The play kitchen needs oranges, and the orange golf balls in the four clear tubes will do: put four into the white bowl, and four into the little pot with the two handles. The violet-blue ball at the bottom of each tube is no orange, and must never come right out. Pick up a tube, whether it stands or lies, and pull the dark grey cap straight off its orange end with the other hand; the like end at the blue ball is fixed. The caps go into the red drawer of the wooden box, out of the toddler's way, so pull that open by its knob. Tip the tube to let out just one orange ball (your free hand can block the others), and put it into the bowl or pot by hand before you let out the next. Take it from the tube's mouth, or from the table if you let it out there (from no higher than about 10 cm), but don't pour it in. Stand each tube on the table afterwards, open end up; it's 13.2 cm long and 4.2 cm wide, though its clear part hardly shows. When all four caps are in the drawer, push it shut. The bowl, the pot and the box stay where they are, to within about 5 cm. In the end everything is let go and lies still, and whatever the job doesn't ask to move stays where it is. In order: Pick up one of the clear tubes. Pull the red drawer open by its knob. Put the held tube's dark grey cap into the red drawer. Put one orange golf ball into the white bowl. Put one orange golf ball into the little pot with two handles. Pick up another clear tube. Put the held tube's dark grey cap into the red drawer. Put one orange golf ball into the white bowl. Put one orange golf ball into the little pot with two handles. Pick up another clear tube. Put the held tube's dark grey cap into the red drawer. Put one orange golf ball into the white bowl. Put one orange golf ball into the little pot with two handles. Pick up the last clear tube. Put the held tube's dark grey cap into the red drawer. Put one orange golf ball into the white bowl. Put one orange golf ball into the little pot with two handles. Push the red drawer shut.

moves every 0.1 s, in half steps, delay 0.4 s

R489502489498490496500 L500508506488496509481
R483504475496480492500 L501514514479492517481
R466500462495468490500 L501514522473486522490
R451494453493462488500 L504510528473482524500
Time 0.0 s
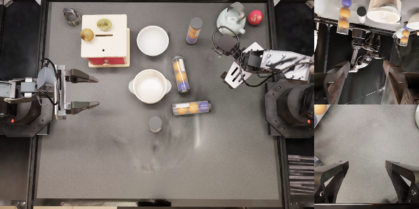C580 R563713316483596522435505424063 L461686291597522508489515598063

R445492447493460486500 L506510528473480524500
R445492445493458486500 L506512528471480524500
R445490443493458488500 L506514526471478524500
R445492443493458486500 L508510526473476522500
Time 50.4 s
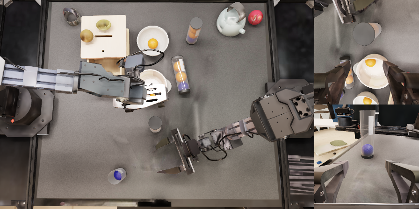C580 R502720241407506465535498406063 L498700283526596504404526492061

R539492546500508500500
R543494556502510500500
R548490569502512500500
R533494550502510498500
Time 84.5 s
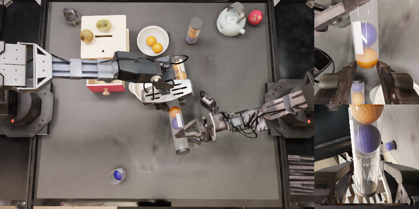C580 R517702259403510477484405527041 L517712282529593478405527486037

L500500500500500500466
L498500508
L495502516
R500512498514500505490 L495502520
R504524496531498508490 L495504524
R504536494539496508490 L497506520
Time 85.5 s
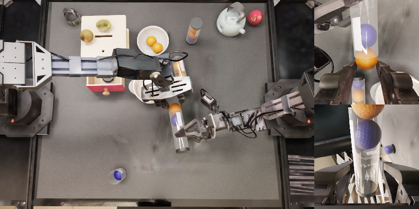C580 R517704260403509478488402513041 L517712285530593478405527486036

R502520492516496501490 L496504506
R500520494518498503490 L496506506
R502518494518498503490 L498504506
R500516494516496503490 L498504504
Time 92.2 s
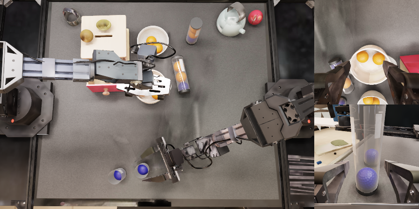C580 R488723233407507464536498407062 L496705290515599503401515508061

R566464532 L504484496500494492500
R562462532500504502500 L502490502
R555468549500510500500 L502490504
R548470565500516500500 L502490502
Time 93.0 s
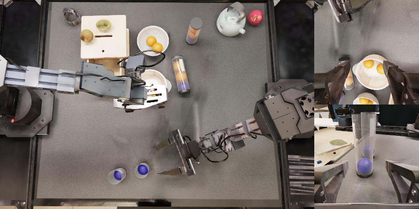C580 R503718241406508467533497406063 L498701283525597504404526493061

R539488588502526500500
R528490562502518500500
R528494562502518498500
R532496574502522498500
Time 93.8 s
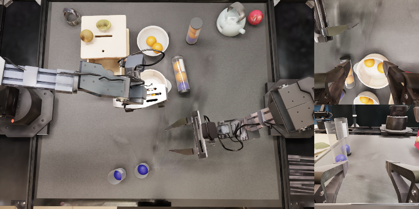C580 R513715261401508487513497401063 L498700283526596505404527492061

R537500590500528498500
R528498566502520498500
R530498566502522498500
R534502574500526498500
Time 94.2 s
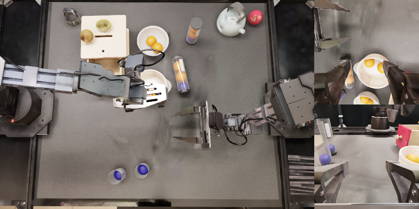C580 R517714271400508499501497400063 L498700283526596505404527492061

R539502586500530498500
R530502564502522498500
R530506566502522498500
R534508574500526498500
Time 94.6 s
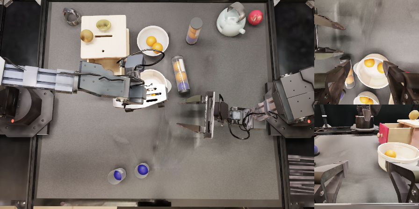C580 R521714282401508512488497401063 L498700283526596505404527492061

R541512588500532496500
R541514590502532494500
R543516592502534494500
R541514586502532494500
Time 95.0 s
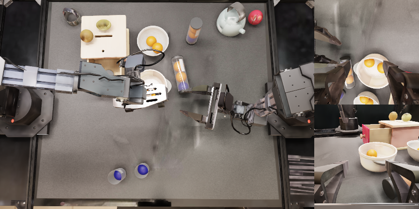C580 R524714293403506525474496403063 L498700283526596505404527492061

R541514584502534494500
R541516588500534494500
R537514576500530494500
R537514580500532494500
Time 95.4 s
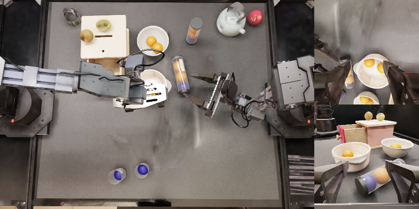C580 R529714307410507543457496410063 L498700283526596505404527492061

R535514582500534496500
R531514576500532496500
R528514572500528496500
R522512567502524496500
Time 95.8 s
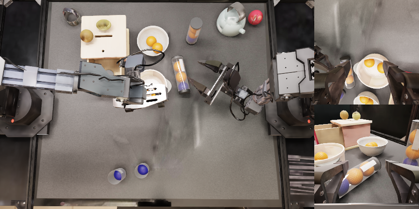C580 R534716319419508558442497419063 L498700283526596505404527492061

R522512561502522496500
R519512551500518496500
R516510541500514496500
R514508529502512496500
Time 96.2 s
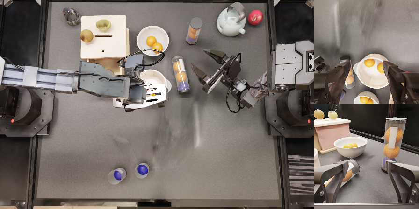C580 R537717331429508570429496430063 L498700283526596505404527492061

R512508525502510494500
R511508521500508496500
R511508521500508496500
R511506521502506496500
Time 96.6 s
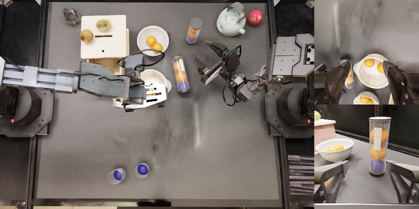C580 R539717338436508576423496436063 L498700283526596505404527492061

R509508519500506496500
R509508517500506496500
R511508515500506496500
R509508514502504496500
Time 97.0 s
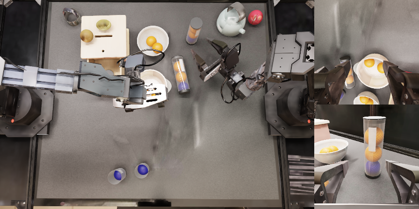C580 R539718341438508578421497438063 L498700283526596505404527492061

R511508511502504496500
R511506509500504496500
R508506506
R508504506
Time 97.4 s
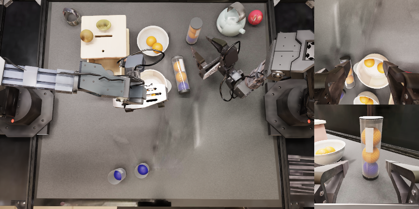C580 R539718343440508579420497440063 L498700283526596505404527492061

R508502506
R508504506
R506502504
R504502502
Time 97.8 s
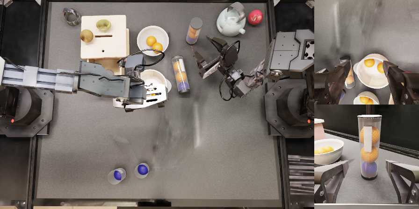C580 R539719343440509580420497440063 L498700283526596505404527492061

hold
hold
hold
hold
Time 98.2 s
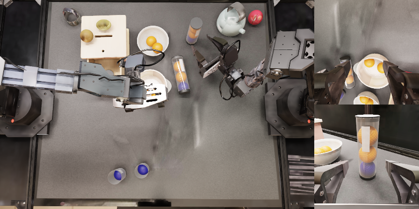C580 R540719344441509580419498441063 L498700283526596505404526492061

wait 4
R494502508
R489506515
R479506523
R472508530
R470508532
R470510532
R470508528
R473506526
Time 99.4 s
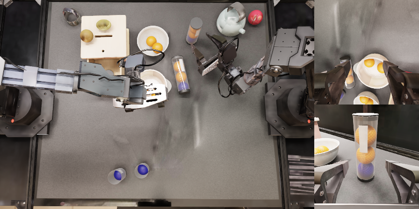C580 R538720347441510581419498441063 L498700283526596505404526492061

R479504515
R486502507
R490500501
R492498500
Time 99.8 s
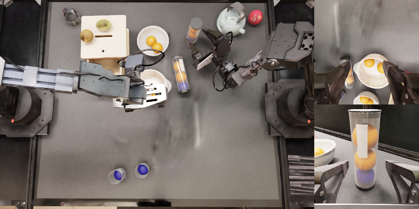C580 R534721352442510581419498441063 L498700283526596505404526492061

R492500500
R492500500
R494500500502500500460
R496500500502500500460
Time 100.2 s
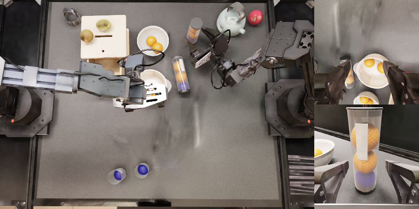C580 R534722353442510581419498442063 L498700283526596505404526492061

R496498500502500502460
R498498500500500500460
R500500498500498500460
R498498498500498500460
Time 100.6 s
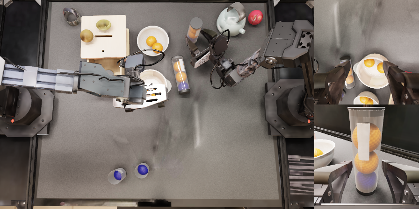C580 R533722353441510580419498441046 L498700283526596505404526492061

R500480496
R500462494500498498490
R496446468498488498490
R493440444498480498490
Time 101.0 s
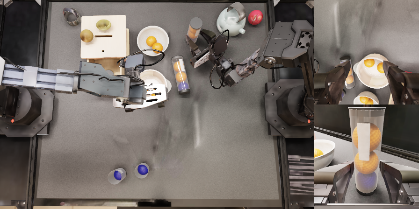C580 R533722353441509580419498441041 L498700283526596505404527492061

R488442427498474496490
R491458444498480496490
R490470440498478496490
R492476430498474496490
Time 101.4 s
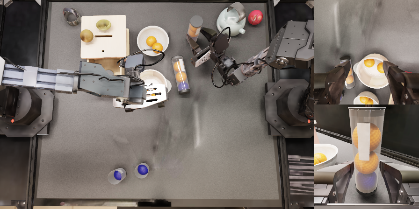C580 R533715350438511578422499438041 L498700283526596505404527492061

R487476415498470494490
R488480437498478496490
R492486434498476496490
R494488428498474496490
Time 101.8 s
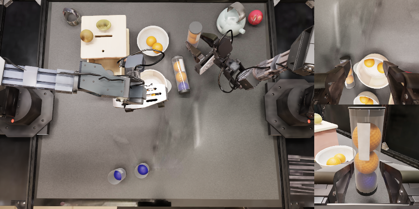C580 R531710340429515569431500428041 L498700283526596505404527492061

R489488413498468494490
R490492436498478496490
R492496436500478496490
R494498428500474494490
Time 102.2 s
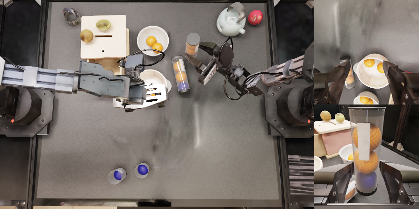C580 R529707329420518557442500419041 L498700283526596505404527492061

R489496413498468494490
R489498409498466494490 L502492496
R488500407498466494490 L506484492
R490502406496468494490 L507478488
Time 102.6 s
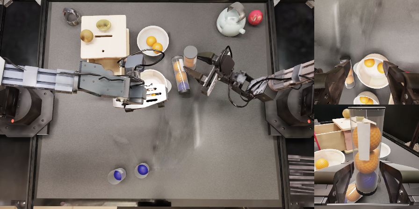C580 R527706319414520547452500412041 L498700283526596505404527492061

R494500438498478496490 L509484487
R494502438498478496490 L515474477
R494504430498476494490 L520464465
R491504412496470494490 L523458457
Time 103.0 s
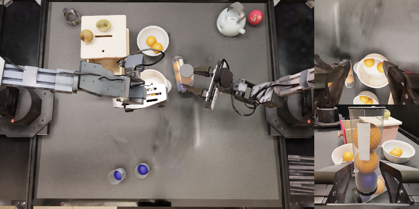C580 R524706303407524527472501404041 L498698283526596505404526492061

R492500434496478496490 L518472467
R488500437496478498490 L522476465
R484500429496476498490 L527476456
R481502411498472496490 L533470446
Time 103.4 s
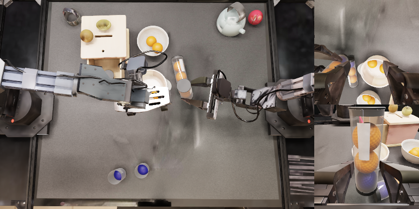C580 R523707293405528516484500401041 L500693279527596504404527491061

R486504431498478496490 L523478455
R488508435498478496490 L524488459
R486508439498480496490 L526496462
R488512437498480496490 L526496464
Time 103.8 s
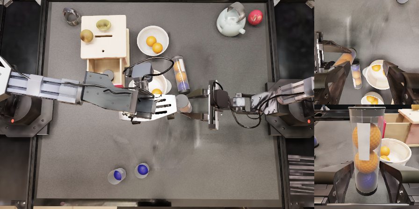C580 R521708280405531500500499400041 L505687271526596504404527492061

R489508443498482498490 L522496465
R491506452498486498490 L518500471
R492504468498490498490 L513498481
R494504470498492498490 L511502489
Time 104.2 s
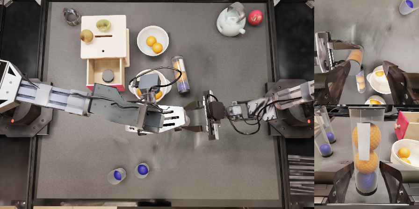C580 R520709270407534489511498401041 L509686264526596504404526492061

R494504474498492498490 L511504489
R494502474498492500490 L510508491
R495502478498494500490 L507506490
R493502480 L508504492
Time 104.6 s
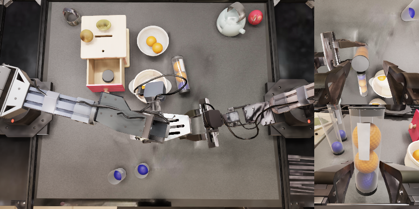C580 R519710265408535483518497402041 L511685261526596504404526492061

R493500480498494500490 L508502492
R495500480498494500490 L508504494
R495500482 L506504494
R495500486 L506504494
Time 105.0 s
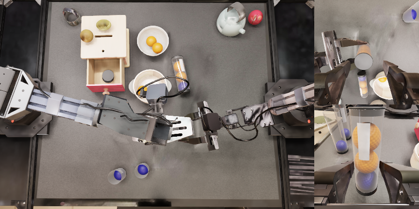C580 R519711262409536480521497402041 L512686260526596505404526492061

R495498488 L504500496
R496498492 L504498496
R496498494 L504498498
R496498494 L504496498
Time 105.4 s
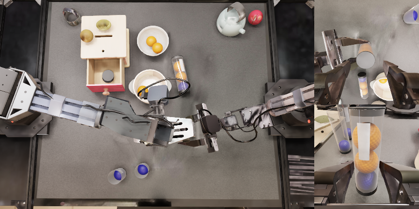C580 R519712260410536477523496403041 L513687259526597505404526492061

R498498494 L500500496
hold
hold
hold
